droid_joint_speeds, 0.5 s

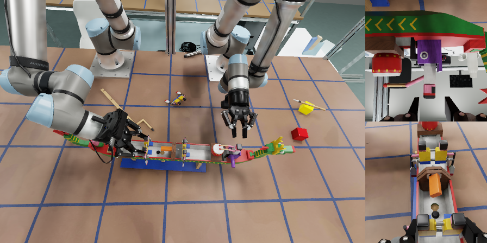R joints 87 -67 103 -126 -45 -90, 604 -88 155, 4 71 -71, 100 -6 -1, 56. L joints -82 -119 -140 63 78 182, 584 264 207, 96 -7 -27, 7 100 -1, 33. Camera 816 17 706, -50 7 -86, 2 100 6

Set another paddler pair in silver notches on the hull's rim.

[0.00, 0.00, 0.00, 0.00, 0.00, 0.00, 0.21, 0.00, 0.00, 0.00, 0.00, 0.00, 0.00, 0.62]
